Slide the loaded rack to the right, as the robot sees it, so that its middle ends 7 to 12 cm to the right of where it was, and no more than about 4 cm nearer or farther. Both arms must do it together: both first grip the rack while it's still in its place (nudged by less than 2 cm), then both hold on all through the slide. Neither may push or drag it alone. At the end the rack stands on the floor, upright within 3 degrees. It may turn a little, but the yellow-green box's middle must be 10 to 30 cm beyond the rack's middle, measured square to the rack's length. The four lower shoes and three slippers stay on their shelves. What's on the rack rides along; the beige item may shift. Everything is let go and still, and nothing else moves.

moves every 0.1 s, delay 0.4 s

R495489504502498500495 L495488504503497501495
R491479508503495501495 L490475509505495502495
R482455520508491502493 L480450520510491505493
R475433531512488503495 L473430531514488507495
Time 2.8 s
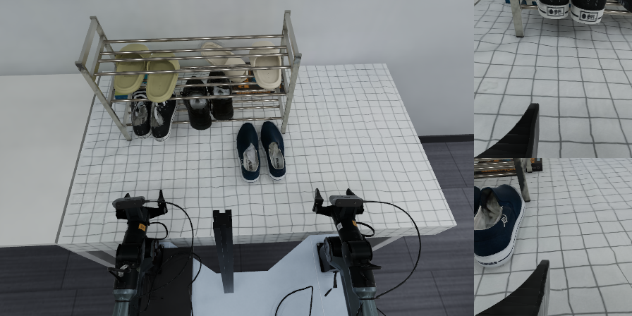C560 R581717345498537593600504500100 L428720344492540591600498510100

R471425543514489504493 L469422542516489508493
R471425550514490504495 L469423548516491508495
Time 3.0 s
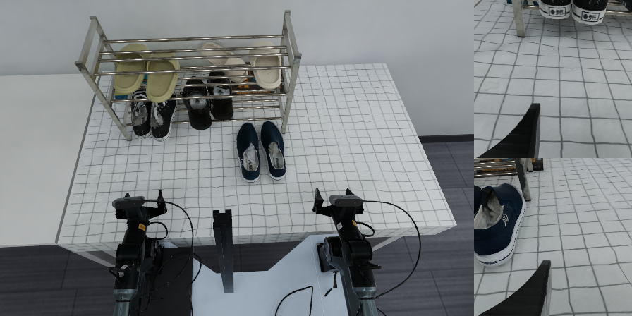C560 R580716345496538593600504502096 L427718345489539591599499512096

R471435558513493504493 L470432555515496507493
R472442563513496503495 L470440559514499506495
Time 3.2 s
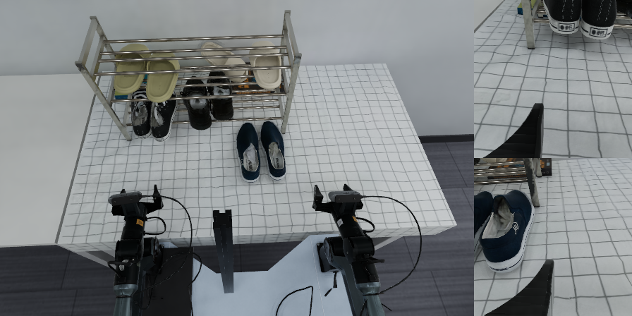C560 R576708349490534594599505509091 L422709349482534592598502519092

R473452568512500502492 L469451562512503504493
R473458572512502501494 L469458564511507502495
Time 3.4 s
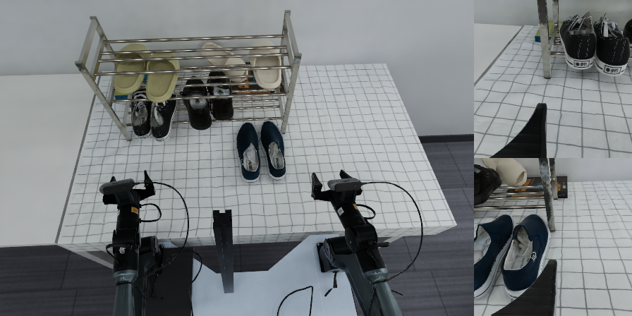C560 R571696357483527595599506516087 L417696356474525593597504525087

R475467574512507499493 L469469562510512500493
R476474575512509498495 L467476560510514498495
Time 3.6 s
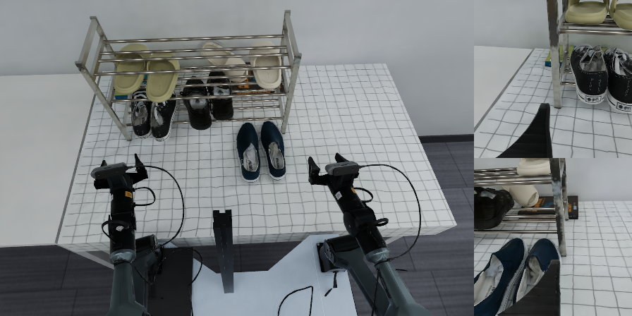C560 R567687367479522595598507520082 L412687365471518594596506529083

R478481567511510496493 L467484550509514497493
R479488559510510496495 L468491542507514496495
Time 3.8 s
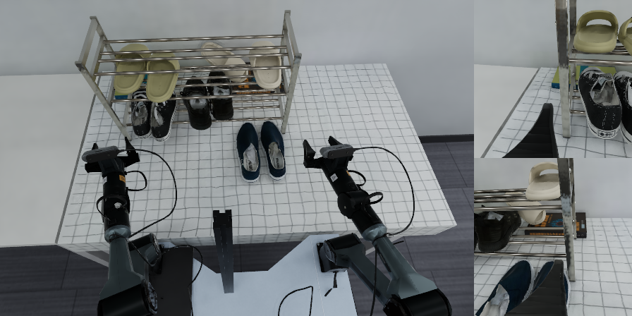C560 R561681378478516596597507521077 L406680376472512595596507528079

R485490543509509497493 L477493528506511497493
R490492530507507498495 L484496518504509497495
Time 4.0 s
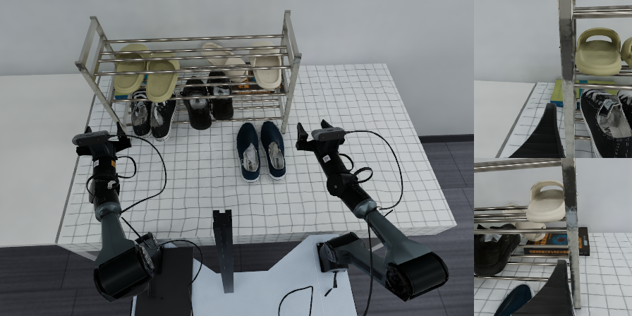C560 R557678391482512598598506517073 L400676386478508597597506522074

R495494516504505498500 L492498509502506498500
R498494508503503499500 L497498504502503498500
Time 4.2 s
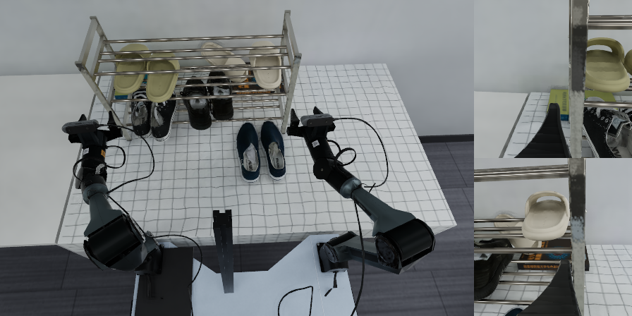C560 R553676401487508599599503513069 L394675394485505599599503515070

R500495504 L500498502
R500496503 L500499501
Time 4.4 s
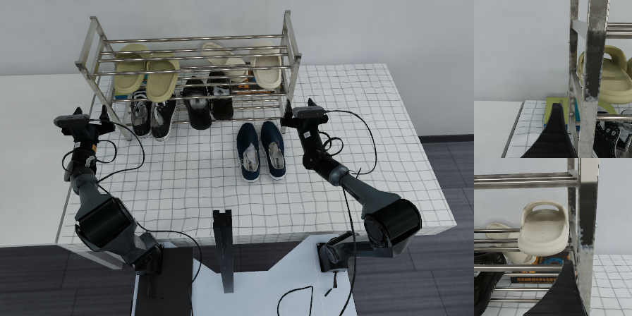C560 R551676407491505599600501509064 L390675398490503599600501510066

R500496502
R500496502
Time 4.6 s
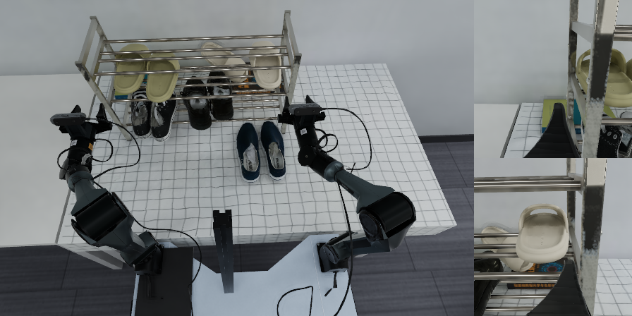C560 R551676408493504600600500507064 L390674398492503600600500508065

R500497502
R500498501
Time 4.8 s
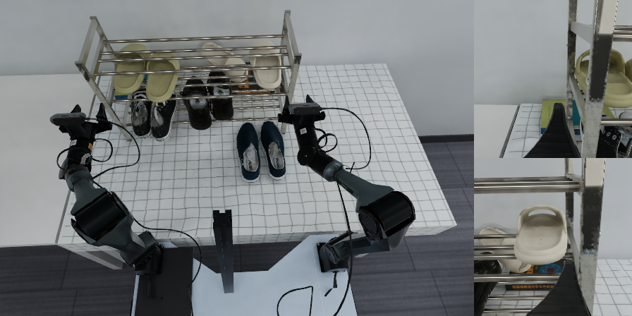C560 R551676408493504600600500507064 L390674398492503600600500508065

hold
hold
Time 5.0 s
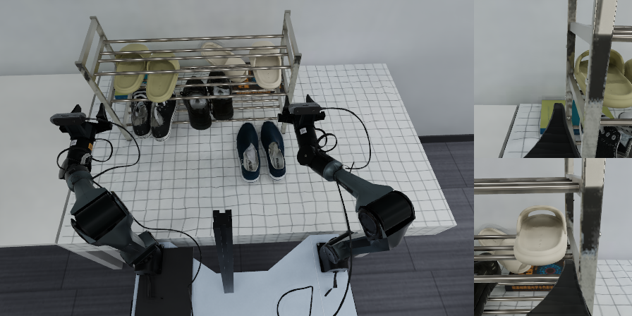C560 R551675409494503600600500506064 L390674399493502600600500507065

hold
hold
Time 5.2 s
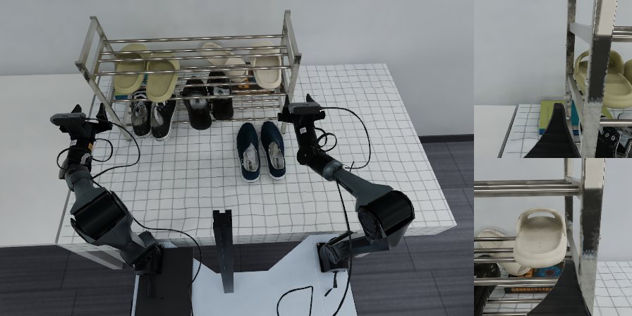C560 R551675409494503600600500506064 L390674399493502600600499507065

R498494507 L501495508500501501500
R496489514 L502490516
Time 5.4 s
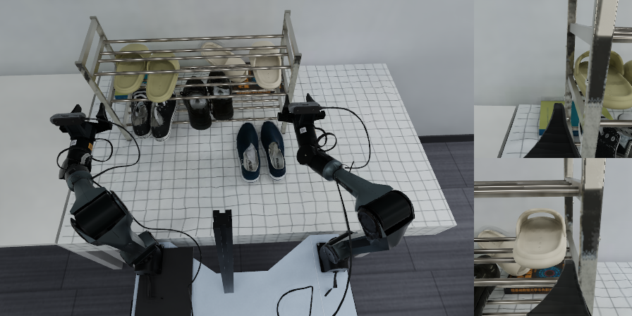C560 R551675409494502600600500506064 L390674399493502600600499507065

R493485524 L503486528
R492486530 L505486537498501500500
R494490533498501499494 L503489540498501499493
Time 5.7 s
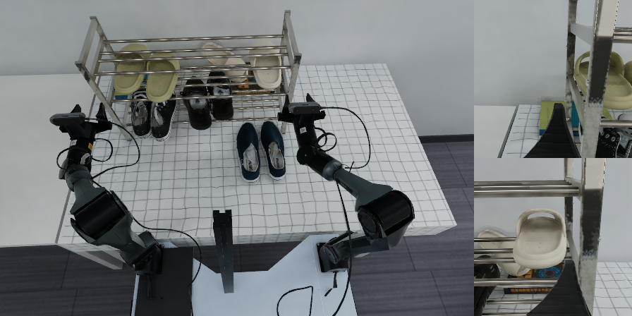C560 R551674410494502600600500506064 L389674399493501600600499507065

R496494533498501499494 L502493540498500499493
R498499527498500499486 L501498531498500499486
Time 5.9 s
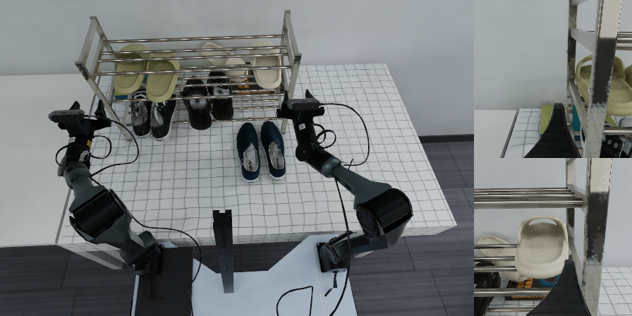C560 R549670413494500600600500506064 L390671403494500600600501506065

R500502520498500500489 L501500523499499499489
R500503511498500500460 L501501513499499499460
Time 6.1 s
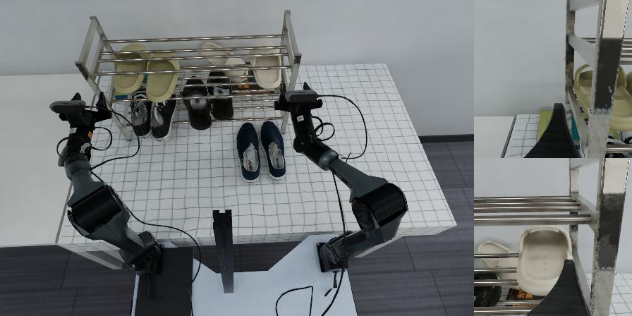C560 R548668419494500600600500506061 L390669410495501600600501505062

R501503505498500500460 L501501507499499500460
R501503502498499500466 L502500503499500501466
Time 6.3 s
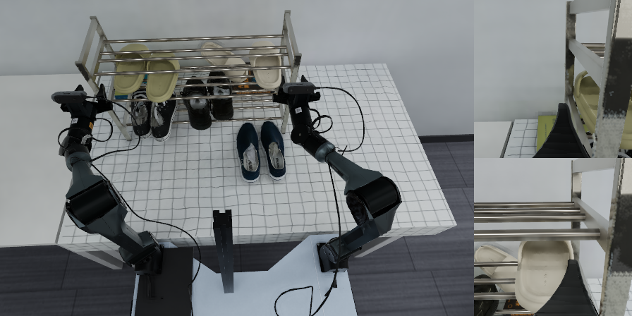C560 R547667424495501600600499505053 L390668415495501600600500505054

R498503501498498500482 L500500501499500501483
R497503500498498501482 L499501501499499501482
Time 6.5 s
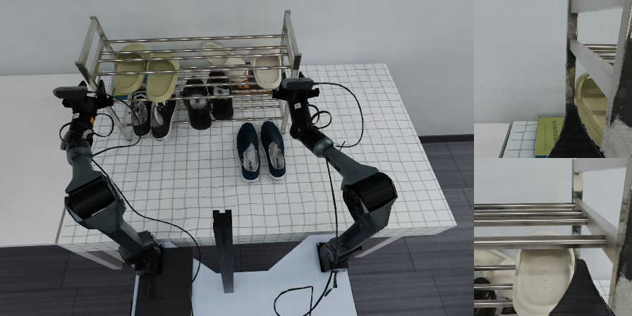C560 R547667426495501600600499505034 L390668418494502600600499506035

R496503500498498500482 L500500501499499501482
R496503500
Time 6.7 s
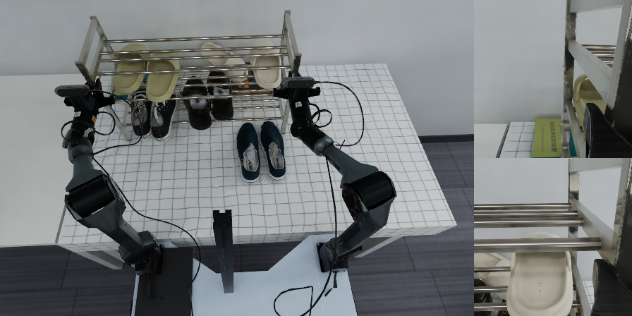C560 R548667426496501600600499504019 L391668419495502600600499505019

R497502500
R497502500
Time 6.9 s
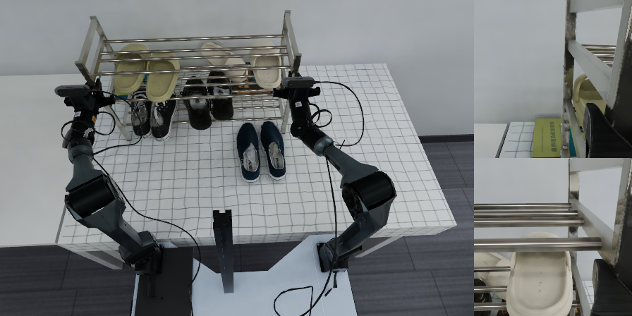C560 R548667426496501600600498504019 L391668419495502600600498505019

R497502500
R498502500
R499502500
hold
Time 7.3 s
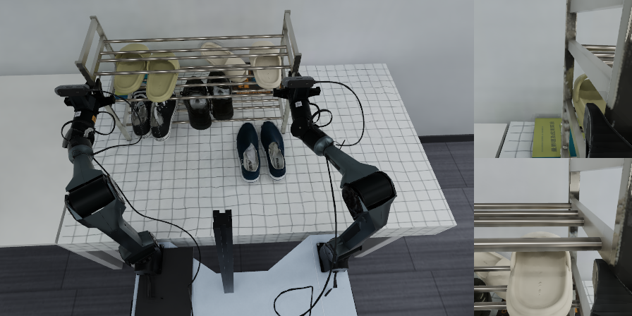C560 R548667427496501600600498504019 L391668419495502600600498505019

hold
hold
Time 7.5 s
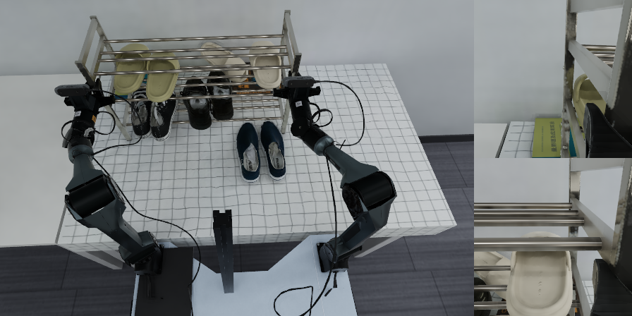C560 R548667427496502600600498504019 L391668419495502600600498505019

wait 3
R508501500 L508500499
R517501501 L517500498
R529501499 L530501498
R541502499 L543501498
R540502499501503502490 L541501498501504502490
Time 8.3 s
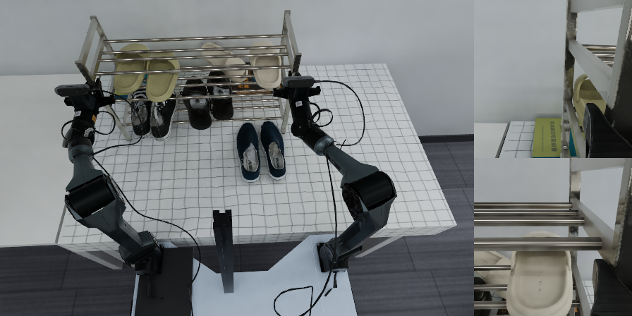C560 R548667427495502600600498505019 L391668419494502600600498506019

R544503498501505502490 L545500500501507502490
R543502497501506502490 L545500501502507502490
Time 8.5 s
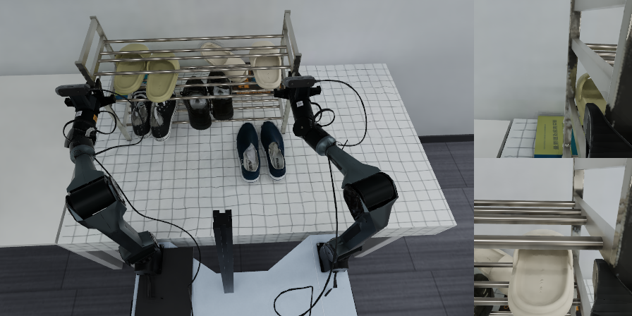C560 R548667426491503600600497509018 L391668418490503599599497511019

R544502497501506502490 L545500501502507502490
R539502497501506502490 L541500501502507502490
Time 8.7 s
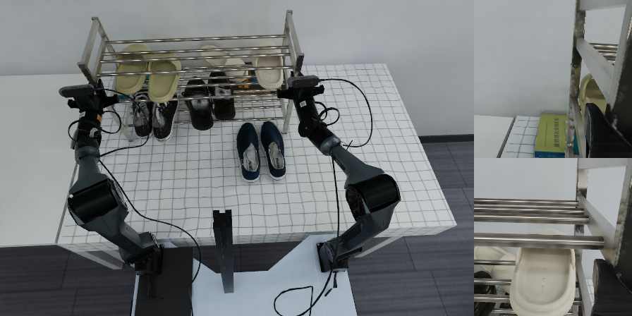C560 R552667426489503599599497511018 L395668417487504599599497513019

R536502498501505502490 L537500501501507502490
R533502498501505502490 L535500501501507502490
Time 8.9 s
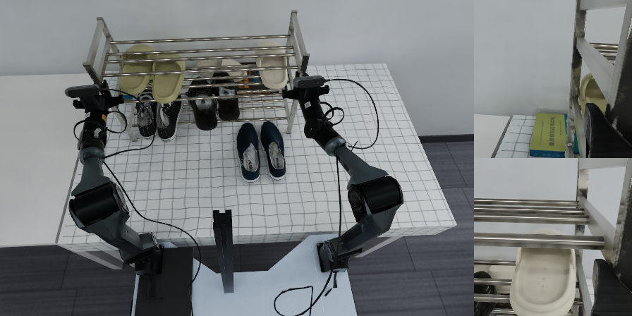C560 R555667426489503599599497511018 L398668417487504599599497513019

R532502498501505503490 L534500501502507502490
R530502498501505502490 L532500501502507502490
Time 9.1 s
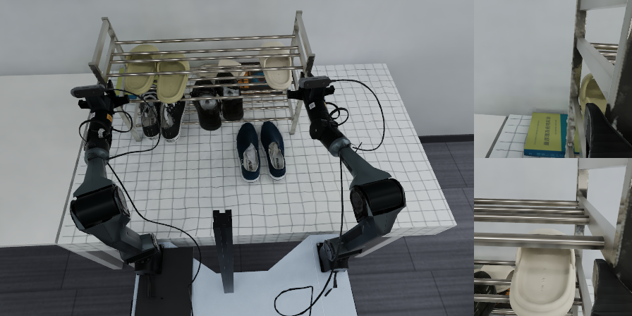C560 R559667426489503599599497511018 L402668417487504599599497513018

R529502498501505502490 L531500500502507502490
R529502498500505503490 L531500500502507502490
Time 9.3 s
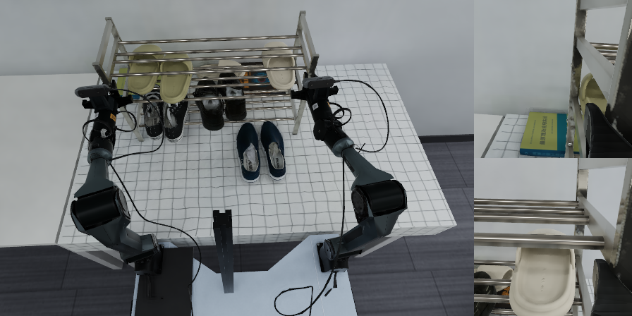C560 R562667426489503599599497511018 L404668417487504599599497513018

R529502498500505503490 L531500500502507502490
R527502498500505503490 L529500501502507502490
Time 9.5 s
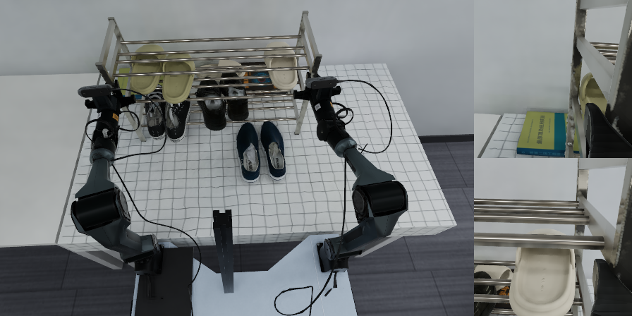C560 R563667426489503599599497511018 L406668417488504599599497512018

R524502499501505503490 L525500501502507502490
R521502499501505503490 L523500501502507502490
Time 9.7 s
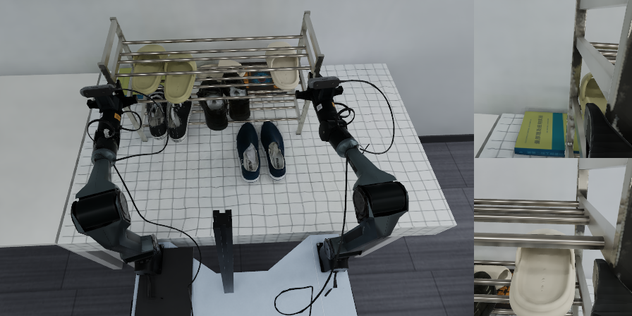C560 R565667426489503599599497511018 L408668417488504599599497512018

R520502499501505503490 L522500500502506502490
R520502499501505503490 L522500500502506502490
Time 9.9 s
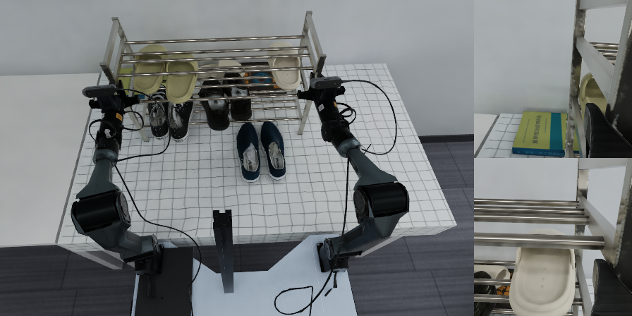C560 R566667426489503599599497511018 L409668417488504599599497512018

R520502499501505503490 L522500500502506502490
R518502499500505502490 L519500500502506502490
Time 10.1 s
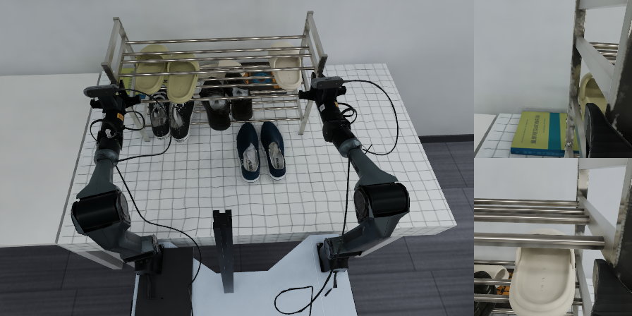C560 R567667426489503599599497511018 L409668417488504599599497512018

R515502499500504502490 L516500501501505502490
R513502499500504502490 L514500501501504502490
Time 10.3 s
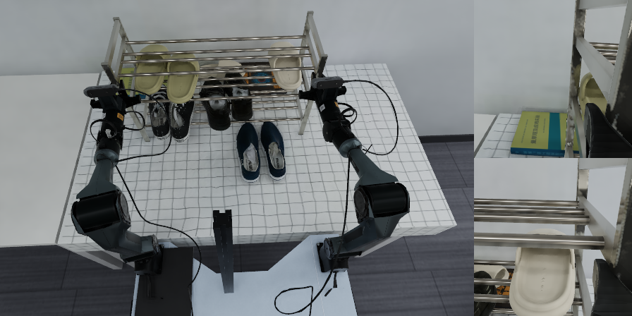C560 R567667425490503599599497510018 L410668417488504599599497512018

R511502499500503502490 L512500501501504502490
R507502499500502502490 L508500500501503502490
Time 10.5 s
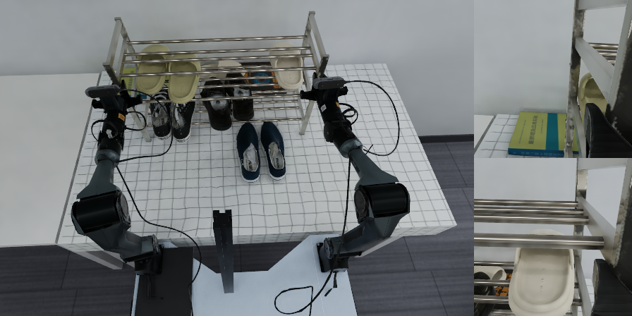C560 R568667425491502600600497509018 L411668417490504599599497511018

R503502500 L504500500
hold
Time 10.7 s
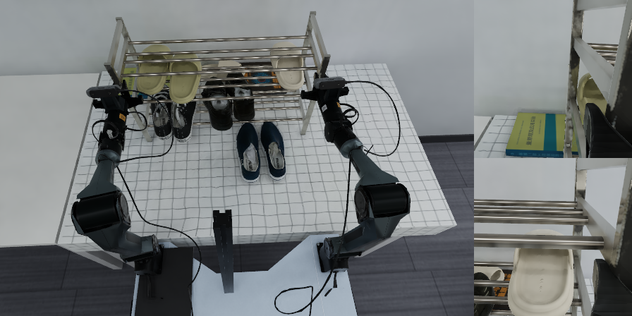C560 R570667425492502600600497508018 L412668417491503600600497509018

R498502500
R498501500
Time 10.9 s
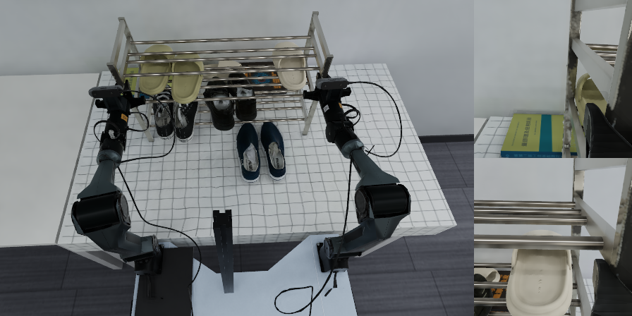C560 R572667425494502600600497506018 L414668417493502600600497507018

R498502500
R498501500
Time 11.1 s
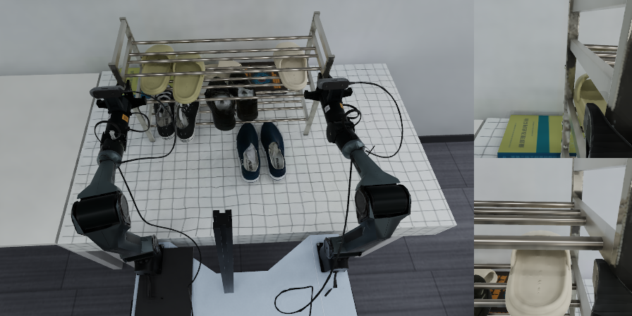C560 R572667425494502600600497506018 L415668417493502600600497507018

R498501500
R499501500
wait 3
R499501500499500502532 L499500501499500501533
R499501500499500502532 L499500501499500501533
R498500500500500498525 L498500500500499498525
R493490501504498490506 L489498499501496491506
R492488501505497489500 L487498499501496490500
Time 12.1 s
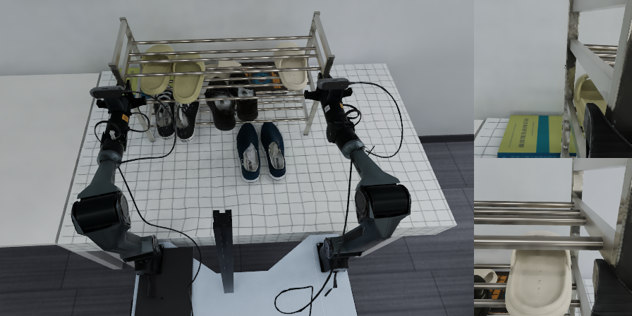C560 R572668425495502600600500505024 L416668417494502600600501506025

R493488501505498491500 L487498499501496491500
R494489501504498493500 L489499499500497493500
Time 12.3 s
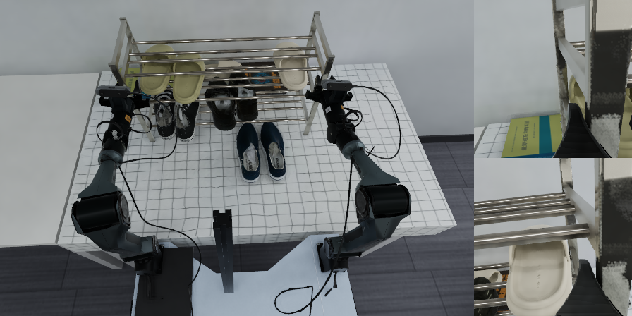C560 R574671425497506600599510503049 L419669418498503600600509502050

R497491489503499495514 L492499488500497496514
R499495478502499498514 L495499477500498498514
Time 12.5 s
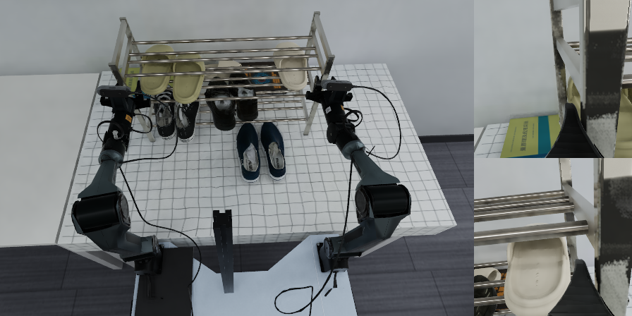C560 R574671425496506600600507503049 L418669418497503600600506502050

R501497459501500499508 L499499460500499500507
R503497447 L501499448
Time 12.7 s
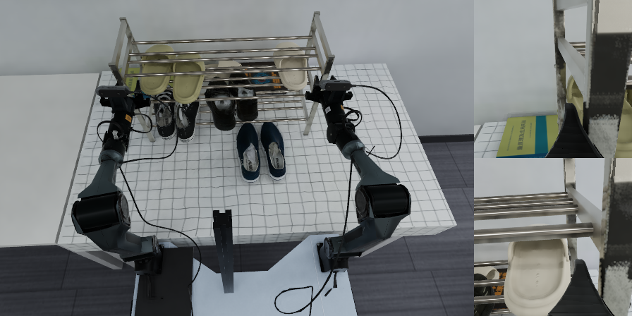C560 R573669425495504600600502504049 L418669418497503600600502503050

R504496448 L503499450
R504497456 L503499457
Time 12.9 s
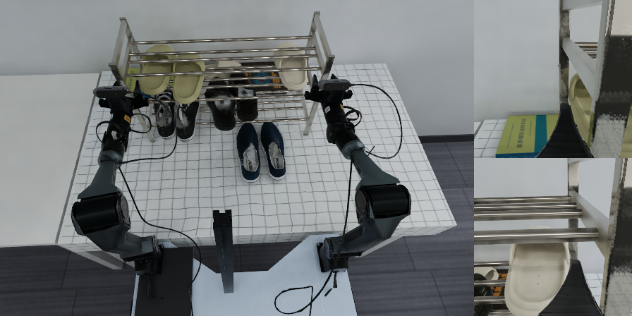C560 R573669423495504600600500505062 L417669415495503600600500505063

R503500473 L503499474
R501503486 L502500487
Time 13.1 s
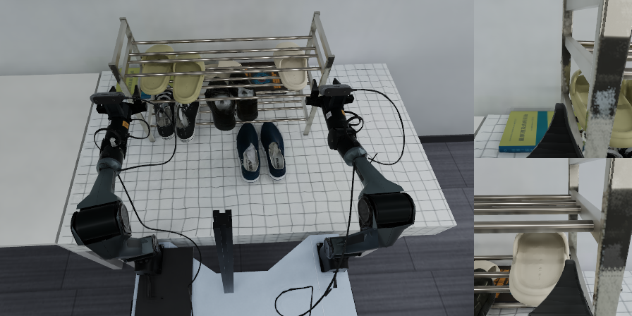C560 R573668415494503600600498506063 L416668407494503600600499506063

R501504494 L501501495
R501503495 L499501497
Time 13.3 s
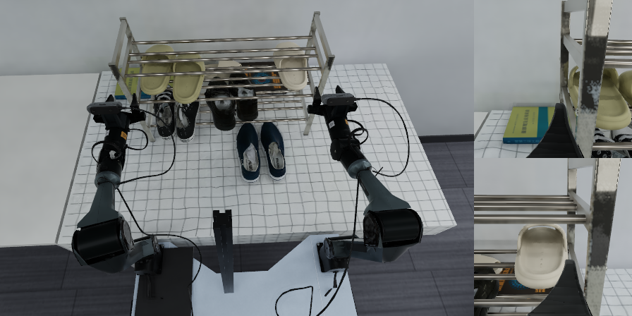C560 R573667407495502600600498505063 L417668399495502600600499505063

R501503496 L499501498
R501503496 L500501498
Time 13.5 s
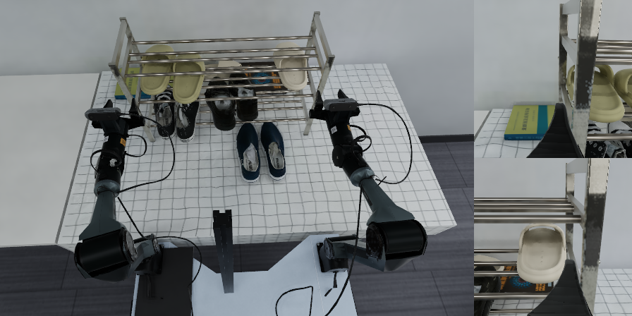C560 R573666405495501600600498505063 L417667397495502600600499505063

R501503497 L500501498
R500502498
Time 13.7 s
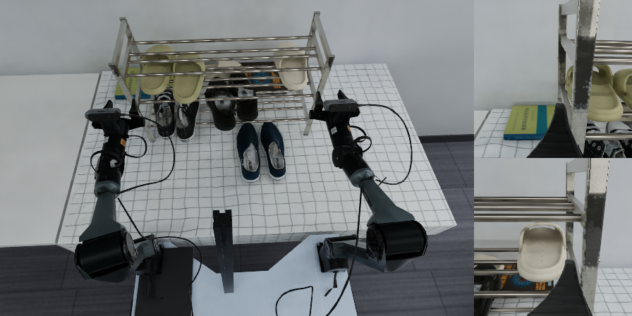C560 R573666405495501600600498505063 L417667397495502600600499505063

hold
hold
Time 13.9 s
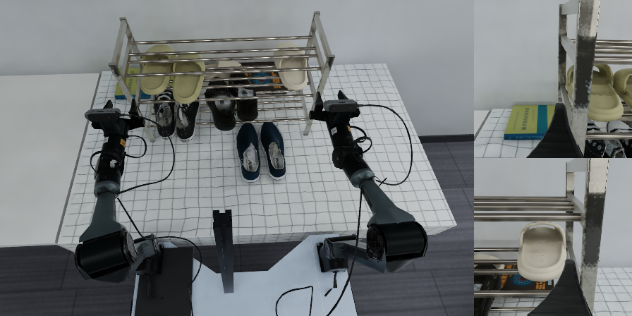C560 R573667404495502600600498505063 L417667397495502600600500505063

hold
hold
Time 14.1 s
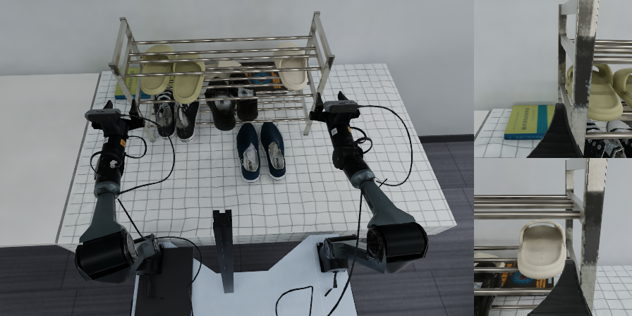C560 R573667404495502600600499505063 L417667396495502600600500505063

hold
hold
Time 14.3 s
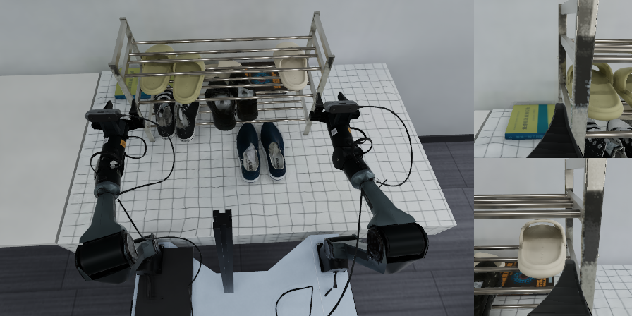C560 R573667404495503600600499505063 L417668396495502600600500505063

hold
hold
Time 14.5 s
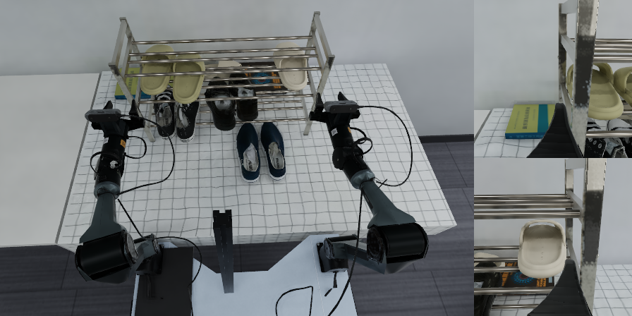C560 R573667404495503600600499505063 L417668396495502600600500505063

hold
hold
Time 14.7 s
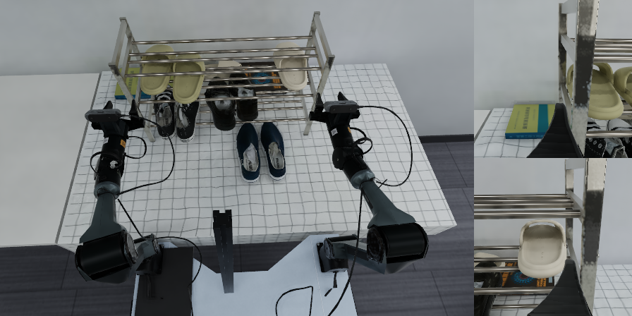C560 R573667404495503600600499505063 L417668396495502600600500505063

hold
hold
